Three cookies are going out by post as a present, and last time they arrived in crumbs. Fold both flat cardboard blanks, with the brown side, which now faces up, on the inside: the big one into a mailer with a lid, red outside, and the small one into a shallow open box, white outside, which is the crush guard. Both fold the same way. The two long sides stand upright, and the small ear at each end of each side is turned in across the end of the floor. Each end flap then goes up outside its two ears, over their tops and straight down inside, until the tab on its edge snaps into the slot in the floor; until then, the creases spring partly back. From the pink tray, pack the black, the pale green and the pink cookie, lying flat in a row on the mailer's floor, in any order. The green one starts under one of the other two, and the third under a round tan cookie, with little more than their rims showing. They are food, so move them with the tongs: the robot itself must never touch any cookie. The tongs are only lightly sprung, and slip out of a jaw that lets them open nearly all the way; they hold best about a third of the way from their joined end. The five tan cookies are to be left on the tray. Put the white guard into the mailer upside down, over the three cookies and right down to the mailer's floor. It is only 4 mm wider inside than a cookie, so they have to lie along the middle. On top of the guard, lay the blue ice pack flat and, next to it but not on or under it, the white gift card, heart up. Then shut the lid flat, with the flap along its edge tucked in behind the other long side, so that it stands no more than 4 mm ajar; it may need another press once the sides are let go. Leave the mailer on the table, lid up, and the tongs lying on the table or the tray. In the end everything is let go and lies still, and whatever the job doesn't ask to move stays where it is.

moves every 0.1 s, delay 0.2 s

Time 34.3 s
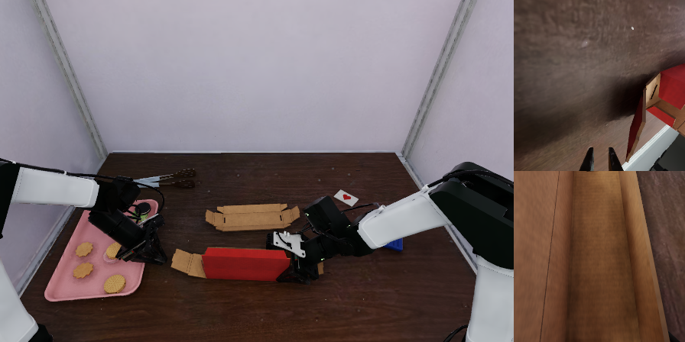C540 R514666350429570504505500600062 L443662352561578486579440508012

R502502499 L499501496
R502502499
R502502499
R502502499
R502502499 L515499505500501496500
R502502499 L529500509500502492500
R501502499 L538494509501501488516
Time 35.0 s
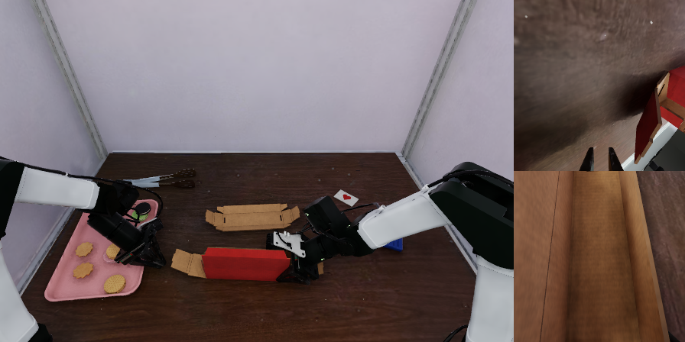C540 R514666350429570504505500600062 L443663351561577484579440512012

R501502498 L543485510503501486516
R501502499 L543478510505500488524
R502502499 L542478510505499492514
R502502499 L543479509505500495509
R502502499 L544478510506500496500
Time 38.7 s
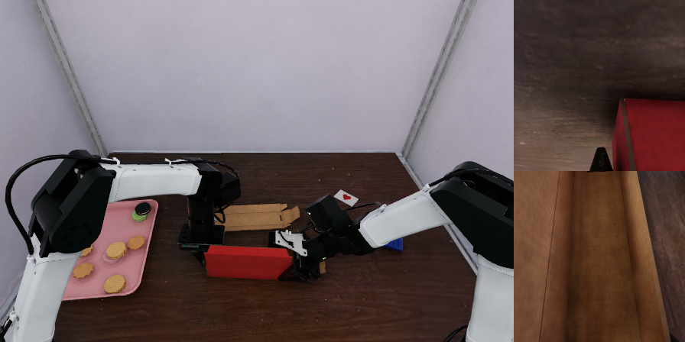C540 R515666351429570504506500600062 L467663351495597477600505498000

R498501497 L509499503503502498500
R498502497 L509499503502501497500
R498501497 L509499503502501497500
R498501497 L509499503502501497500
R498502497 L509499503502501497500
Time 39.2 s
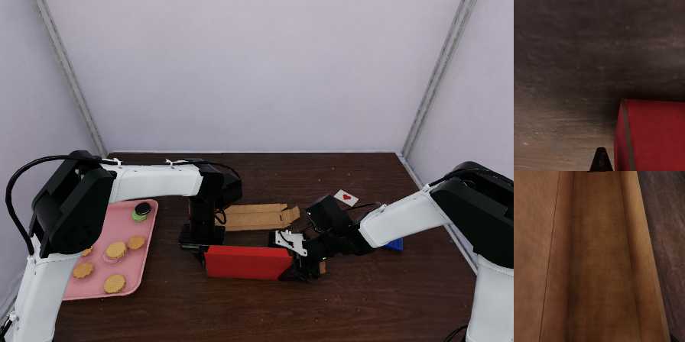C540 R515666351429570504506500600062 L467663351493597478600507497000

R498502497 L506498504502500492514
R498502497 L503496505501499487506
R498501497 L500495506501498481505
R498501497 L500493507501498476500
R498501497 L495489508501497475509
R498501497 L490487510501497475509
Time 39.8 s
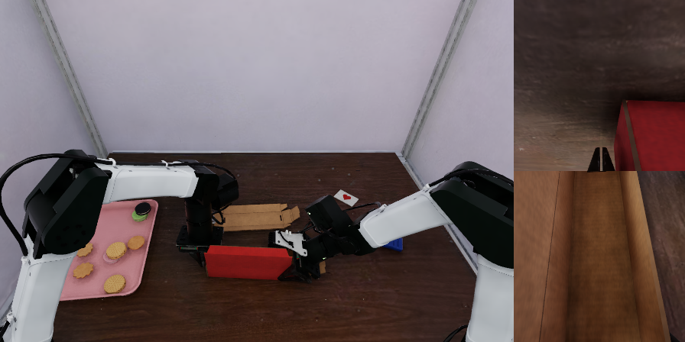C540 R515666351429570504506500600062 L467664351500598479600500498002

R498502497 L487486509501497475506
R498501497 L485486508501497475500
R498502497 L485488506501497476500
R498502497 L485488505501498476500
R498501497 L485489504501498476500
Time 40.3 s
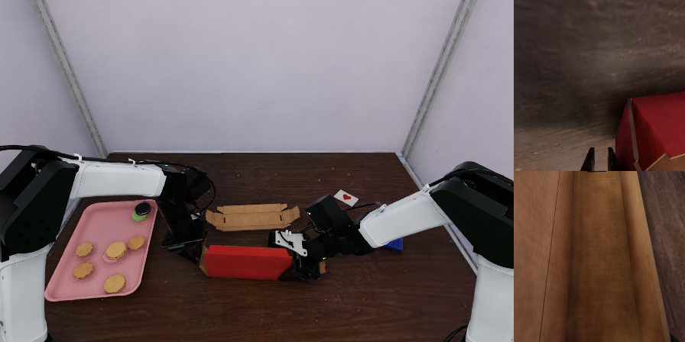C540 R515666351429570504506500600062 L463662353530593479595470504011

R498501497 L485490503501498476500
R498502497 L489490502501499482500
R498502497 L490490501502499483500
R498502497 L492489501502500484500
R498501497 L489491499501499485500
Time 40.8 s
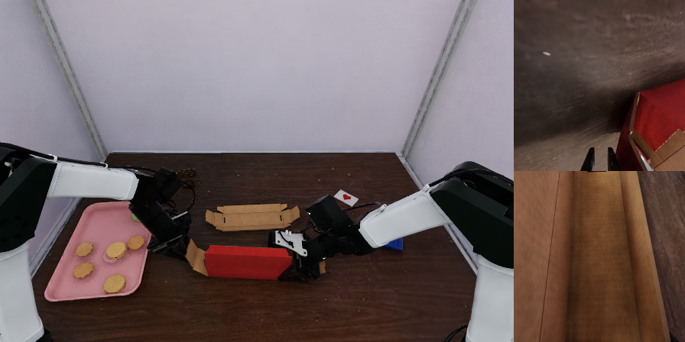C540 R515666351429570504506500600062 L459662355550584479587451508011

R498502497 L486491500501498485500
R498502497 L487491499501498485500
R498502497 L487491498501498484500
R498502497 L490490499501499487500
R498502497 L493490499502499491500
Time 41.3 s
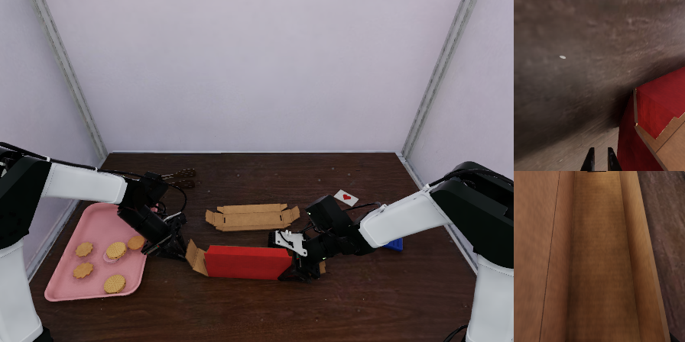C540 R515666351429570504506500600062 L456662355564575480577437511011

R498501497 L495490499502500494500
R499502497 L495491497501500496500
R498501497 L494492497500500497500
R498502497 L494492497500499497500
R498502497 L494493497
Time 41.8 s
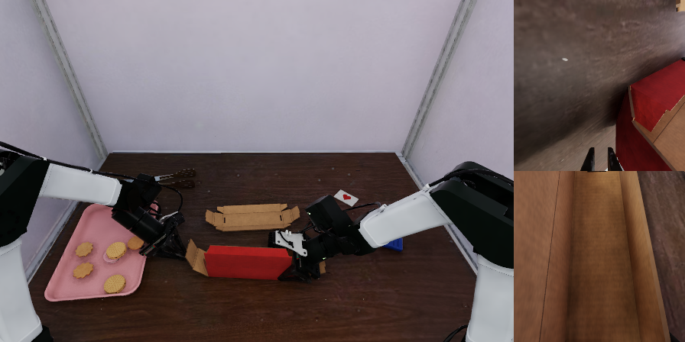C540 R515666351429570504506500600062 L456661355568571481573432509011

R498502497 L495496496
R498502497 L497498496
R498501497 L499501497
R498502497 L499502497
R498502497 L500502499
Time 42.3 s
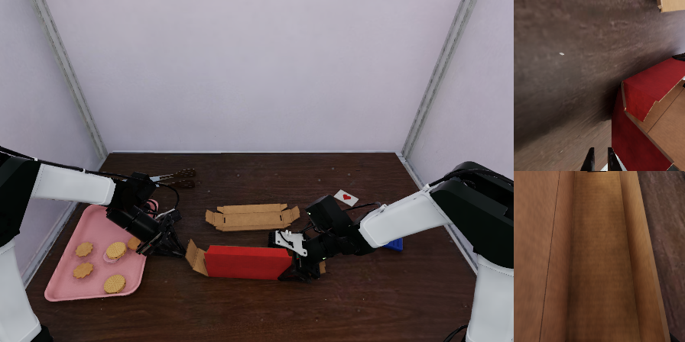C540 R515666351429570504506500600062 L455659356570569483571430509011

R498502497 L500502499
R498501497
R498502497
R498502497 L503502498499500500517
R498501497 L506502497499500499517
R498502497 L516497496499500499525
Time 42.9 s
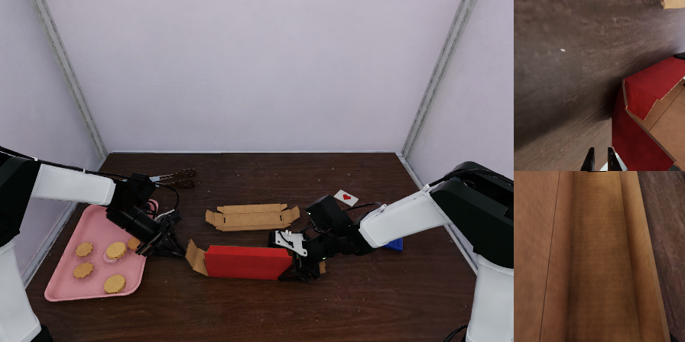C540 R515666351429570504506500600062 L455659355570569483571430509014

R498501497 L525492497499500499514
R498501497 L534489498500500499509
R498502497 L539486501
R498502497 L538487507503498498500
R499502497 L537488510504498498500
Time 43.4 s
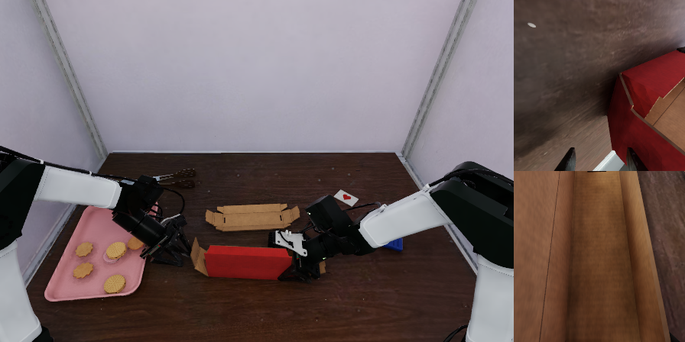C540 R515666351429570504506500600062 L460659351569569478572431511041

R498502497 L535493513505497498500
R498502497 L532496514505497498500
R498502497 L524499515505497499500
R498502497 L518503515505499507500
R498502497 L515506515506501515500
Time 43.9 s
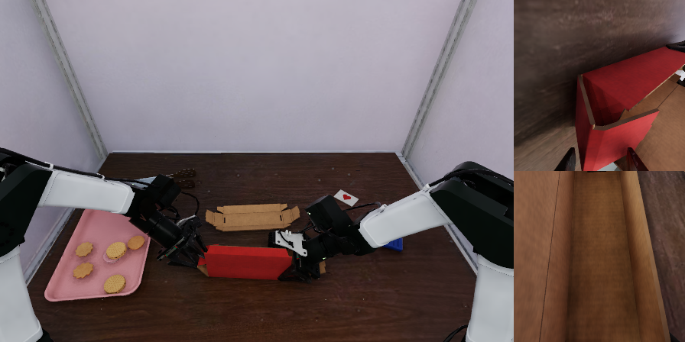C540 R515666351429570504506500600062 L470657349570567478571430512041

R498501497 L513507514506503521494
R498501497 L509508512506503525494
R498502497 L502511511505503528500
R498502497 L499512510505503530500
R498501497 L497512510505503531494
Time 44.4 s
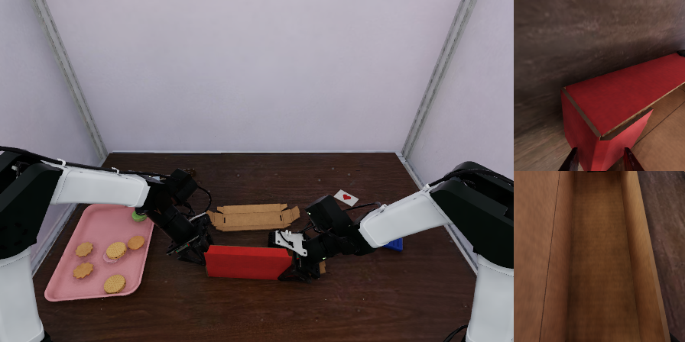C540 R515666351429570504506500600062 L474658351558578477581442507036

R498502497 L495512509506504531494
R498502497 L496512507505504531491
R498501497 L497511506506504530494
R498501497 L497511506505503529500
R498502497 L497510506506503528500
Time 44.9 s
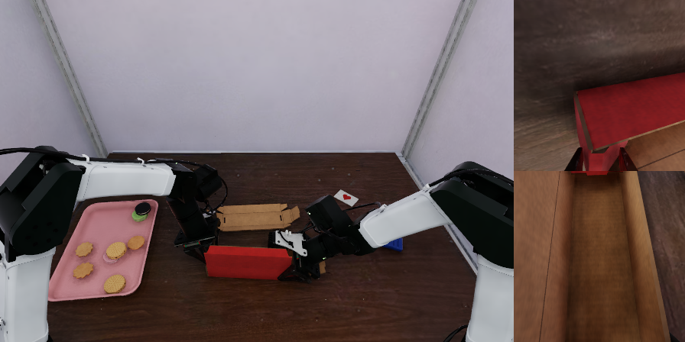C540 R515666351429570504506500600062 L473660351528593476596471500027

R499502497 L497509506505502521500
R498501497 L497508506505501514500
R498502497 L497507506504500509500
R498502497 L499507507504499506500
R499502497 L498506507504500509488
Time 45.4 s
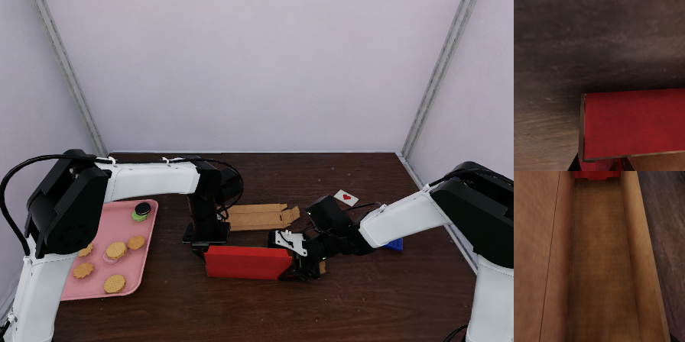C540 R515666351429570504506500600062 L473661351506597477600492494025

R499501497 L496506507504500511488
R499502497 L497506507504500510478
R499502497 L498505506504500506485
R499502497 L501504506504500503492
R499502497 L502504507504500502492
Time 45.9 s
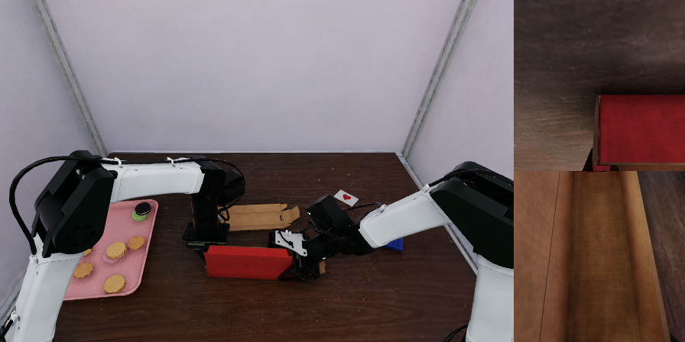C540 R515666351429570504506500600062 L471662352498597477600500494008

R499501497 L503504506504500502492
R499501497 L503504506504500502492
R499502497 L503504506504500502492
R499502497 L503504506504500502492
R499502497 L502504506504500502492
R499502497 L502504506504500502492
R499502497 L501504505503500501492
R499502497 L501504505
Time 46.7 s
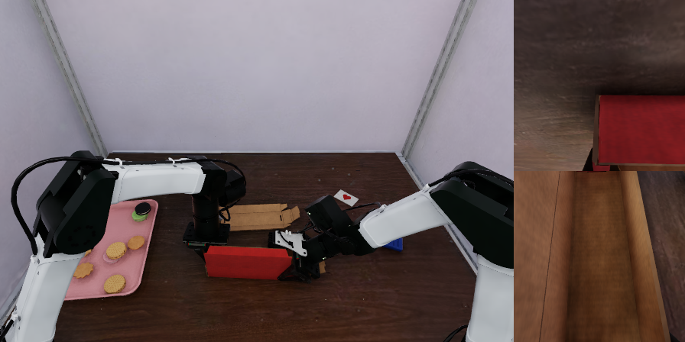C540 R515666351429570504506500600062 L471662352497597478600502495008

R499502496 L501504505
R499502496 L501504505
R499502497499500499517 L501504505
R499502497499500499517 L501504505
R506498496499500494512 L501504505
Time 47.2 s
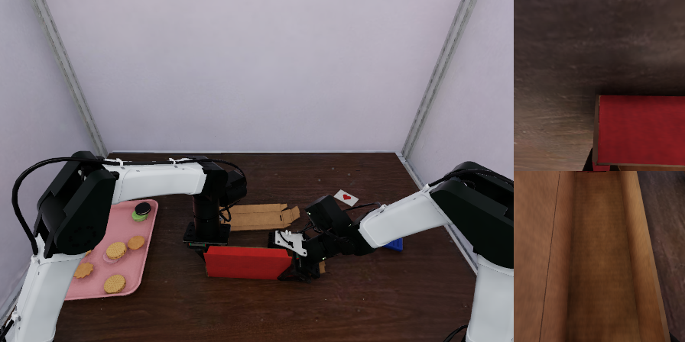C540 R515666351429570505506499600064 L471662352496597478600503495008

R514494493497499489500 L501504505
R521489493496499484500 L501504505
R526484494497499481500 L501504505
R529481495497499481500 L501504505
R527475497498499482500 L501504505
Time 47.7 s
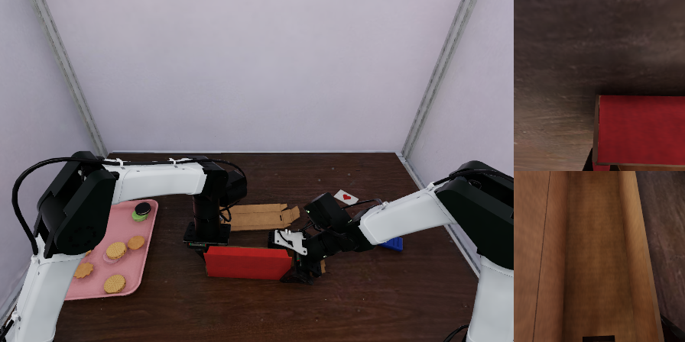C540 R518666352435576505507499600078 L471661352496598478600503495008

R518476499499499489500 L501504505
R507475500500499496500 L501504505
R498475502 L501504505
R493474504501499505500 L501504505
R490474505501499506500 L501504505
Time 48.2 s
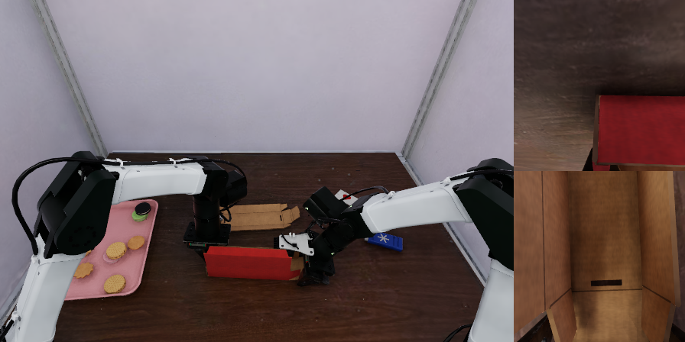C540 R527667349455589502506501600078 L471661352496598478600503494008

R489474505501500507500 L501504505
R489475505502500508500 L501504505
R490480504502500507500 L501504505
R493488502500500506500 L501504505
R495496501499500503500 L501504505
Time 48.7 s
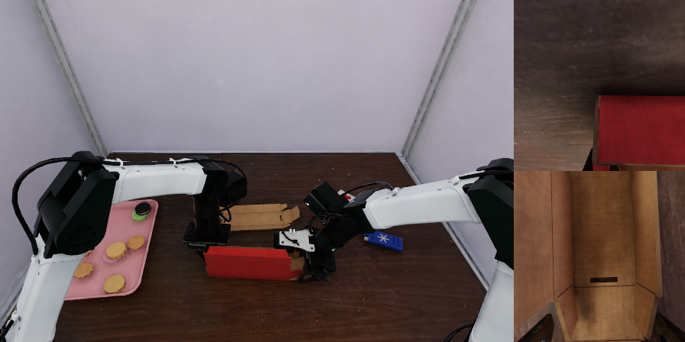C540 R527662350454589503506499600078 L471661352496598479600503494008

R498501500 L501504504
R499502501 L501504505
R499502501 L501504504
R500502501 L501504505
R500503501 L501504505
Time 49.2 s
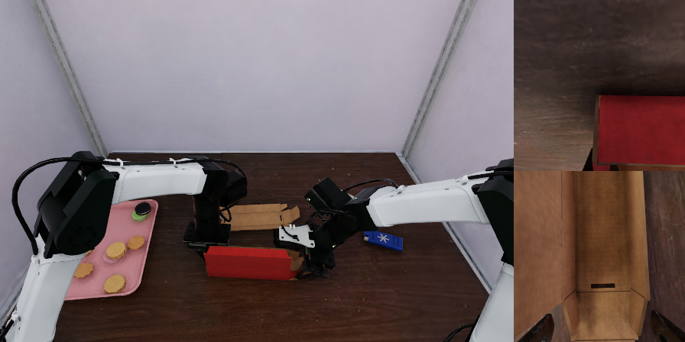C540 R525660350451587503505499600078 L471661352496598479600503494008

R500503501 L501504505
R500503501 L501504504
R500503501 L501504504
R500503501 L501504504
R500503501 L501504505
R500502501 L501504505
L501504505
L501504504
L501504504
R500500501500500500479 L501504504
